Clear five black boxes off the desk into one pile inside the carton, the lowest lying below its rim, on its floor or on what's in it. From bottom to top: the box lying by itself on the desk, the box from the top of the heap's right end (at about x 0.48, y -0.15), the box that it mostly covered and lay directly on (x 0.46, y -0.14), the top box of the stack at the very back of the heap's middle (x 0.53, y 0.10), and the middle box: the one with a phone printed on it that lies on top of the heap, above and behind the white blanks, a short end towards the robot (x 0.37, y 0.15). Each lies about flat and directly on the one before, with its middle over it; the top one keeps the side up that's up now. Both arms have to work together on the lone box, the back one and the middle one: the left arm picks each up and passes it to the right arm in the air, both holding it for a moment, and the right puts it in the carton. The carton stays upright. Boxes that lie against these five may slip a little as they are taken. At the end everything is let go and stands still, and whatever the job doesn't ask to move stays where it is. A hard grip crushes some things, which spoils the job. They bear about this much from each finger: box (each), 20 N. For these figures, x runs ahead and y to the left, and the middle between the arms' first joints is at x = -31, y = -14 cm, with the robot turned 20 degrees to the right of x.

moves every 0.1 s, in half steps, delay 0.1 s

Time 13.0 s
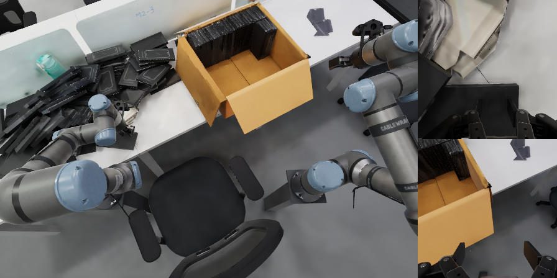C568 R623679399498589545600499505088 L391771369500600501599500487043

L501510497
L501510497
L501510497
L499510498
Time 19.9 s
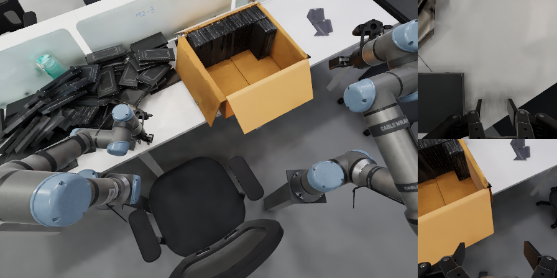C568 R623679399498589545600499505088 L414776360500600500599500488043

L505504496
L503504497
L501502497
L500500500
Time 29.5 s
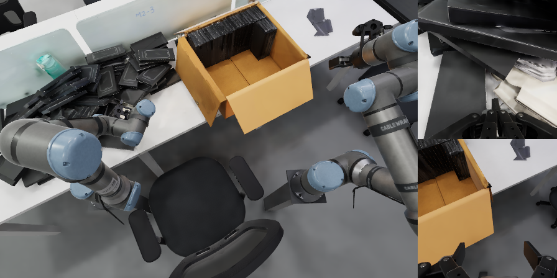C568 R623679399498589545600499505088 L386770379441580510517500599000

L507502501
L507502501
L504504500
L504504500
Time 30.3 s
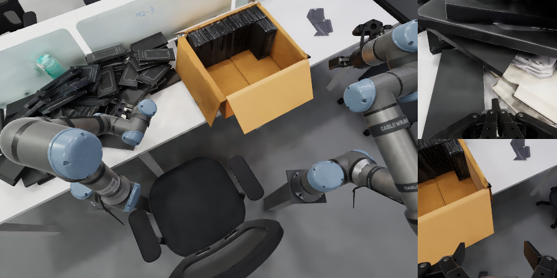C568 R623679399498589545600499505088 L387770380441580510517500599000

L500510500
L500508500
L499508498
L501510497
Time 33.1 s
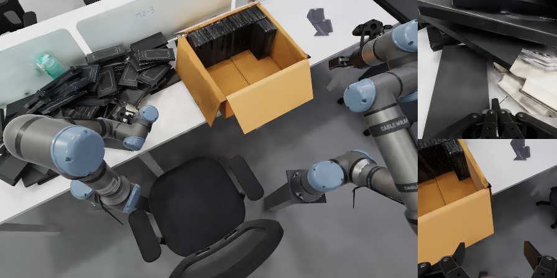C568 R623679399498589545600499505088 L388774377440579513520499598000

L502502490
L502502490499504503500
L502502490
L502500490501504502500
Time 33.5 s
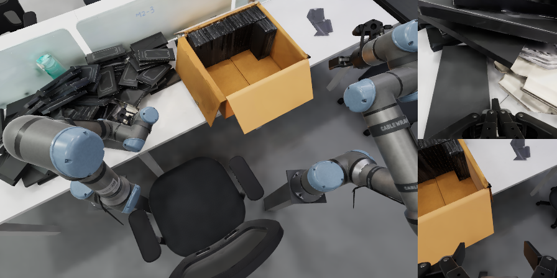C568 R623679399498589545600499505088 L388774376440579514522500598000

L502502490
L502502490501504502500
L502502490
L502502488499506503500
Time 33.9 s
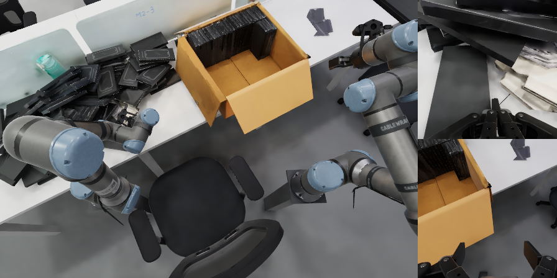C568 R623679399498589545600499505088 L389774375439578515523499597000

L502502488
L502502488499506503500
L502502488
L500502491
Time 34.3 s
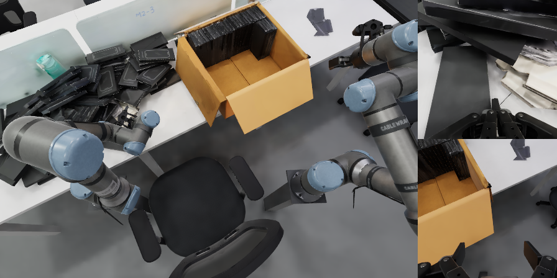C568 R623679399498589545600499505088 L389773374439577516525499597000

L500502491500504500500
L502502490
L502502488500506500500
L502502488
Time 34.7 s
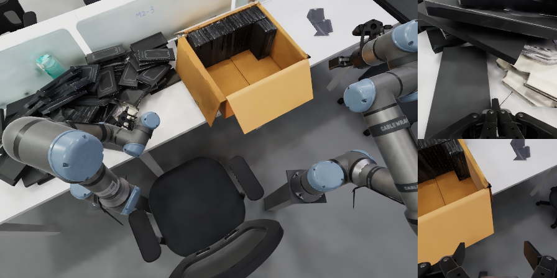C568 R623679399498589545600499505088 L389773374439577518527499596000

L502502488499506503500
L500500500500500500500
L500500500
hold
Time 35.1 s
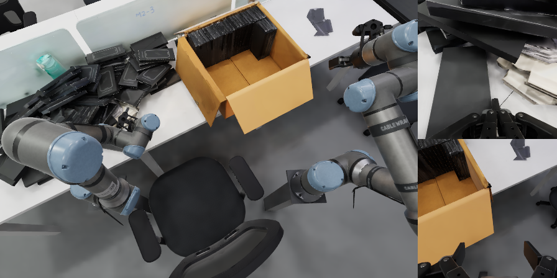C568 R623679399498589545600499505088 L389773373439577519528499596000

hold
hold
hold
hold
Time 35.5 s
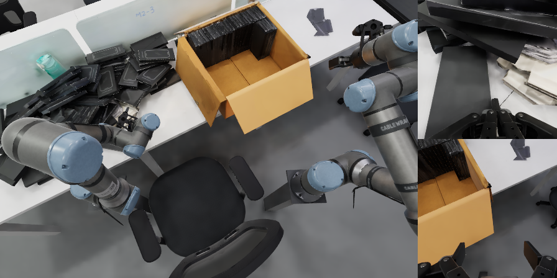C568 R623679399498589545600499505088 L389773373439577518528499596000

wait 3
L498500501
L497500503
L497500503
L496500506
L496500506500498500500
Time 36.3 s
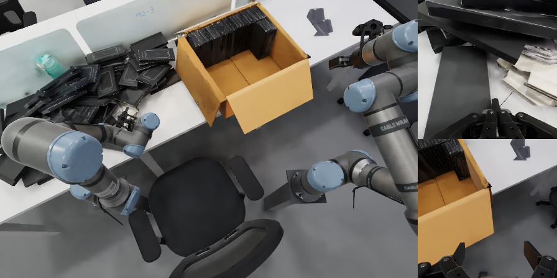C568 R623679399498589545600499505088 L389773373439577518527499596000

L496500506
L494500507497496499500
L496502506
L496502506
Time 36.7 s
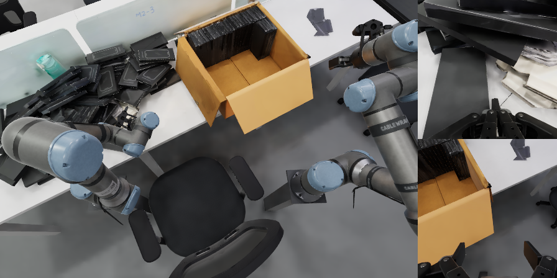C568 R623679399498589545600499505088 L388773374439577517526499597000

L496502506
L495502504
L495502504
L495502504500498500500
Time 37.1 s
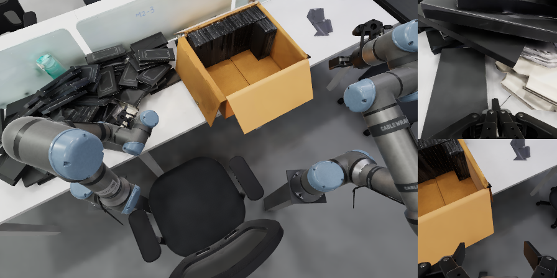C568 R623679399498589545600499505088 L388773375439578516525500597000

L495502502
L493502503
L493502503
L493502503
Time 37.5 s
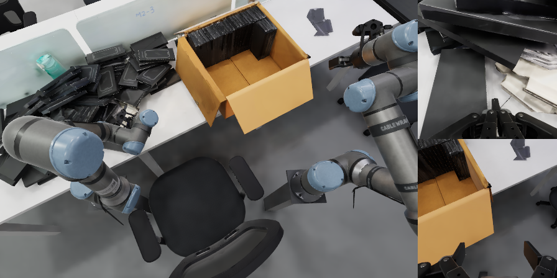C568 R623679399498589545600499505088 L387773375439578516525499597000

L492502501
L492502501
L492502501
L492502501497500499500
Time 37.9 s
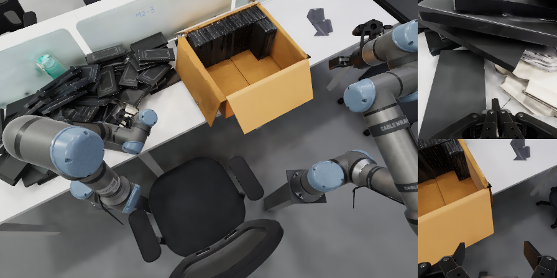C568 R623679399498589545600499505088 L386773376439578516524499597000

L494502501
L494502501
L494502501
L494502501
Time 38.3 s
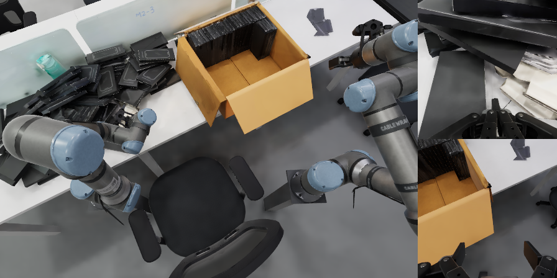C568 R623679399498589545600499505088 L385774376440578515524500597000

L492502501
L491502500
L491502500
L491504500
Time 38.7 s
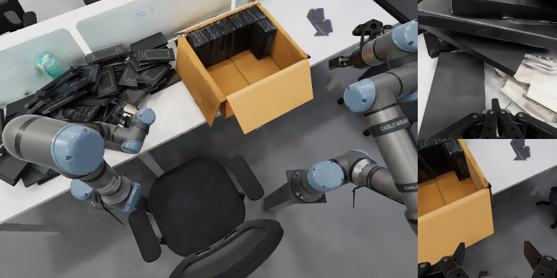C568 R623679399498589545600499505088 L384774376440578515524500597000

L493504499
L493504499
L493504499
L491504500
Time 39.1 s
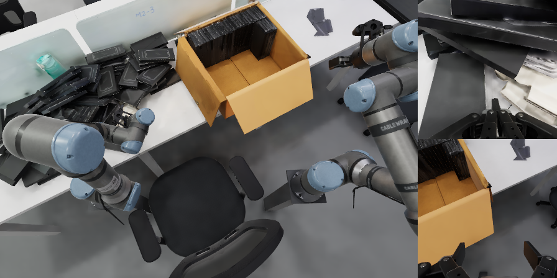C568 R623679399498589545600499505088 L384774377440578515524500597000

L494502501
L494502501
L494502501
L493504499
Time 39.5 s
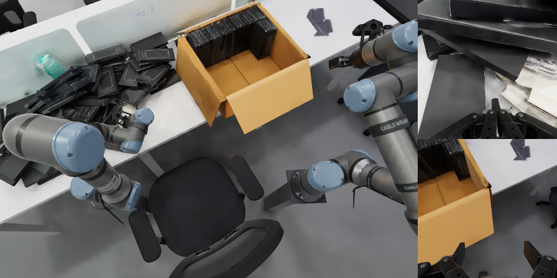C568 R623679399498589545600499505088 L383774377440578515524500597000

L493504499
L491504500
L491504500
L491504500
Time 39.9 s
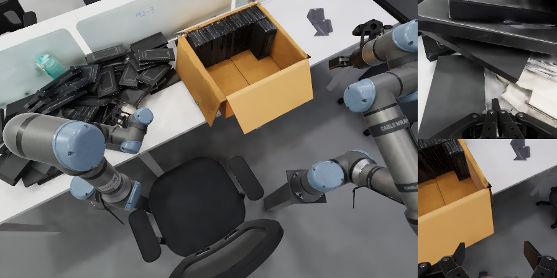C568 R623679399498589545600499505088 L382774377440578515524500597000

L491504500
L493504499499500498500
L493502499
L494502501
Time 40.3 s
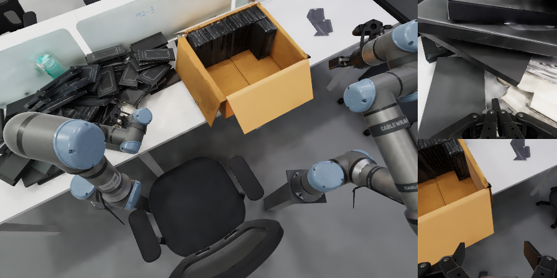C568 R623679399498589545600499505088 L381774377440578515524500597000

L494502501
L494502501
L494502501
L493502499
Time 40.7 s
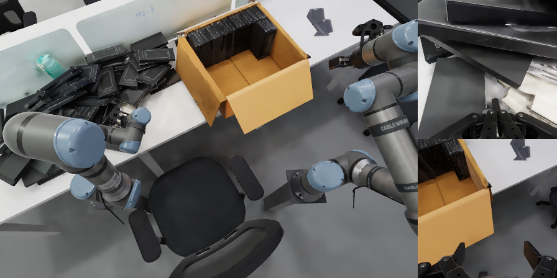C568 R623679399498589545600499505088 L380774377440579515524500597000

L493502499
L493502499
L491504500
L491504500
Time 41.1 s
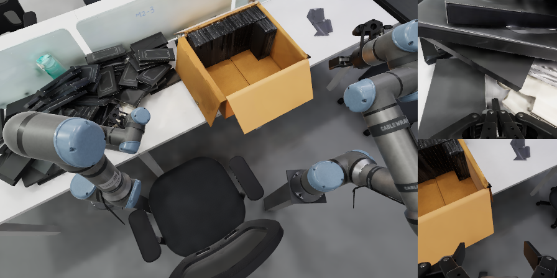C568 R623679399498589545600499505088 L379774377440579515524500597000

L493502499
L494502496
L496502495
L498502495
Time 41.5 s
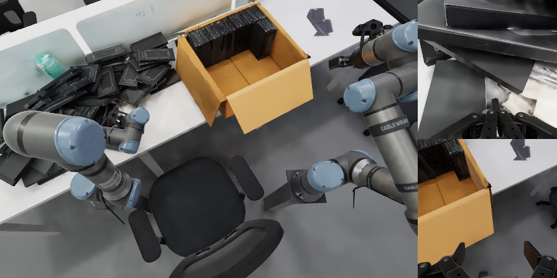C568 R623679399498589545600499505088 L378775377440579515524500597000

L499500492
L500500491
L502500490
L502500490
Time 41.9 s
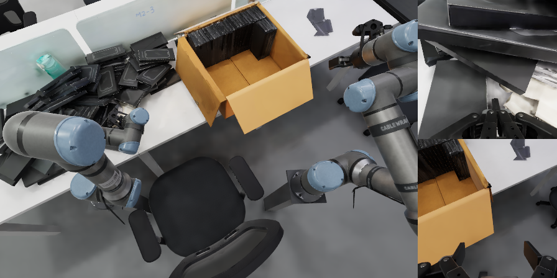C568 R623679399498589545600499505088 L378775377440579515524500597000

L502500490
L504500489
L502500490
L503500492
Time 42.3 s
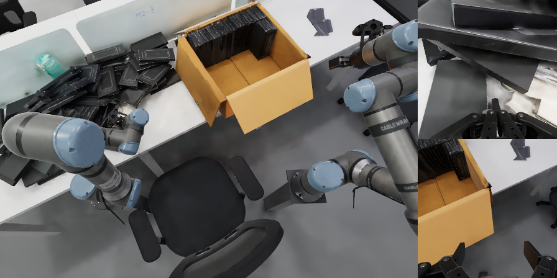C568 R623679399498589545600499505088 L378775376440579515524500597000

L503500492
L505500491
L505502491
L504502489
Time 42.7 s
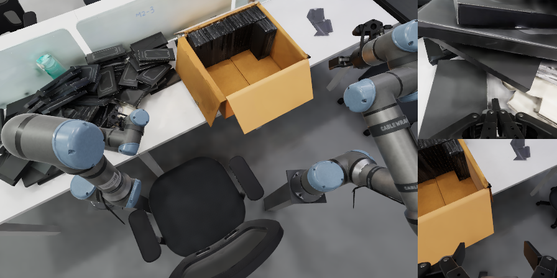C568 R623679399498589545600499505088 L379774375440579515524500597000

L504502489
L504500489
L504500489
L505500491
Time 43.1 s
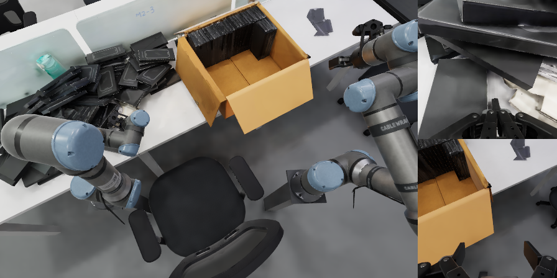C568 R623679399498589545600499505088 L379775374440579515524500597000

L505500491
L505500491
L505500491
L505500491
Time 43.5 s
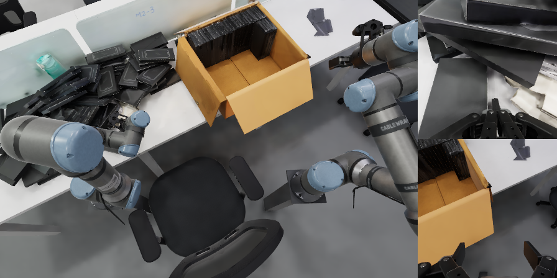C568 R623679399498589545600499505088 L380774373440579515524500597000

L503500492
L503500492
L503500492
L504500489
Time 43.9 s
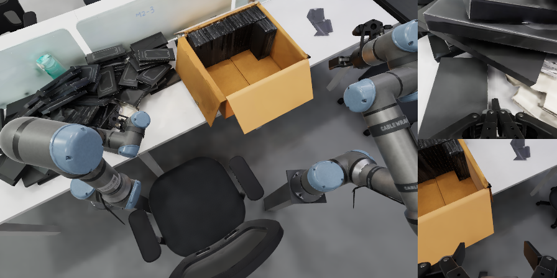C568 R623679399498589545600499505088 L380774372440579515524500597000

L504500489
L504500489
L504500489
L505500491
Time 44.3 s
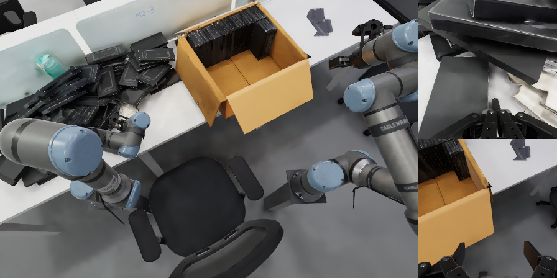C568 R623679399498589545600499505088 L380774372440579515524500597000

L503500492
L503500492
L503500492
L505500491
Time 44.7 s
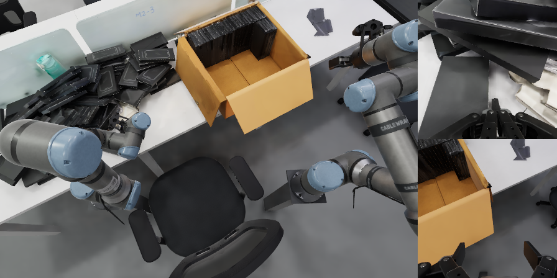C568 R623679399498589545600499505088 L381774371440579515524500597000

L505500491
L505500491
L504500489
L504500489
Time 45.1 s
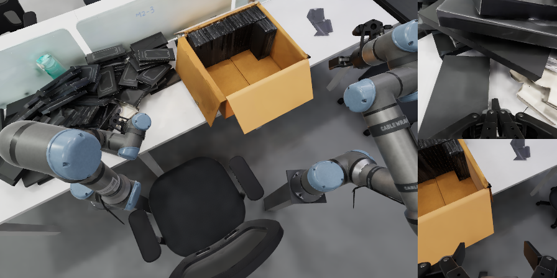C568 R623679399498589545600499505088 L381774370440579515524500597000

L504500489
L502500490
L502500490
L503500492
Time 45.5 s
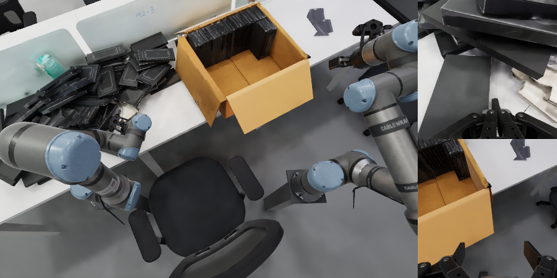C568 R623679399498589545600499505088 L382774369440579515524500597000

L503502492
L503502492
L503502492
L504500489
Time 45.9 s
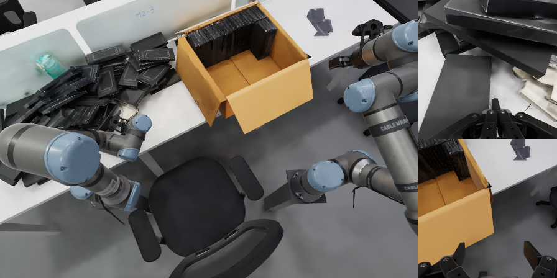C568 R623679399498589545600499505088 L382774368440579515524500597000

L504500489
L504500489
L504500489
L504500489
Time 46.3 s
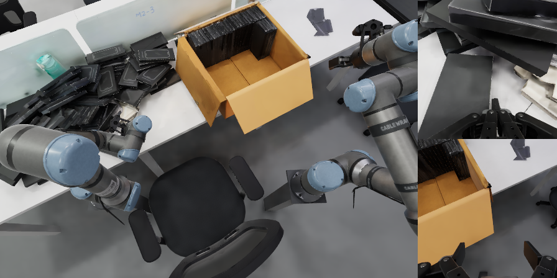C568 R623679399498589545600499505088 L382774367440579515524500597000

L504500489
L504502489
L503502492
L503502492
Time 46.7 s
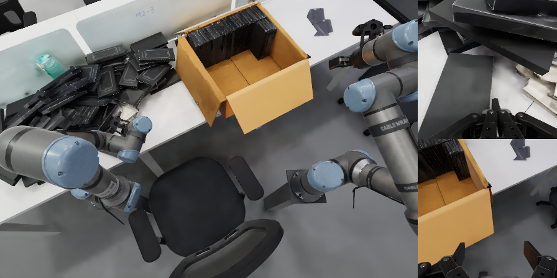C568 R623679399498589545600499505088 L383774366440579515524500597000

L503500492
L503500492
L504500489
L504500489
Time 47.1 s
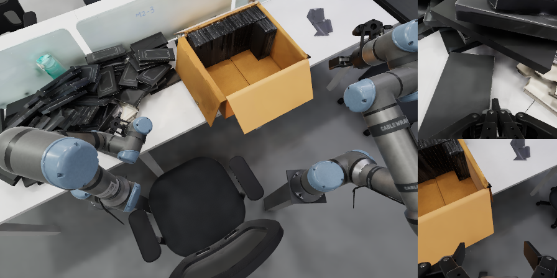C568 R623679399498589545600499505088 L383774366440579515524500597000

L504500489
L504502489
L504502489
L504502489
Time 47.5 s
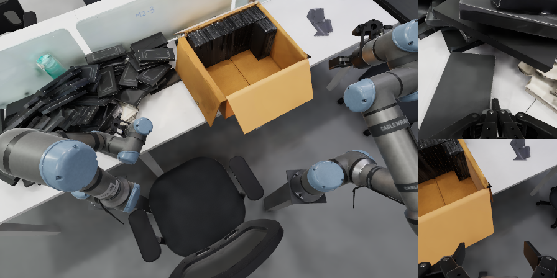C568 R623679399498589545600499505088 L383774365440579515524500597000

L504500489
L503500492
L501500493
L500500496
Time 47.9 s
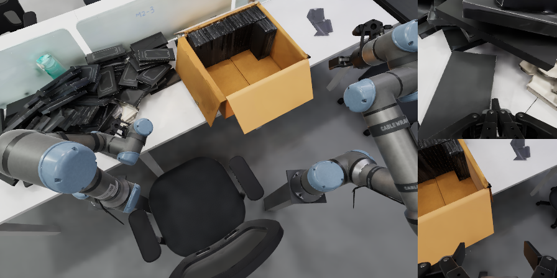C568 R623679399498589545600499505088 L384774364440579515524500597000

hold
hold
hold
L514474496498504501514
L524446496496506502507
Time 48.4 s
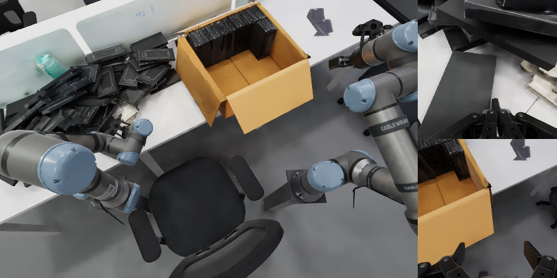C568 R623679399498589545600499505088 L384774363440579515524500597000

L546430484491518504513
L562422473486528508513
L575422461481538511512
L581424451478544514509
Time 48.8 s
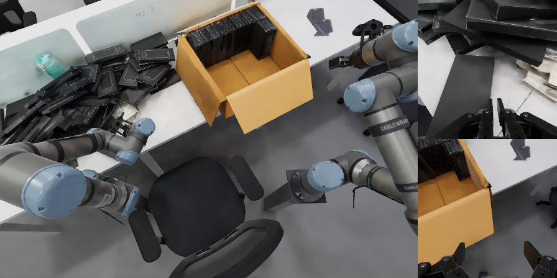C568 R623679399498589545600499505088 L390766361440578516532505595010

L586426447476548515515
L589426444474550516512
L589426444474552516514
L591426443474552516511
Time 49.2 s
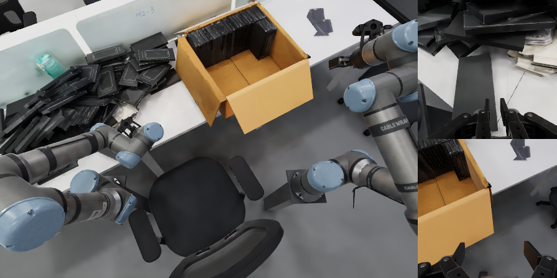C568 R623679399498589545600499505088 L400757354439576520550517585023

L591428443474552516514
L590428441473552514511
L590428441473552514514
L592428440473552514512
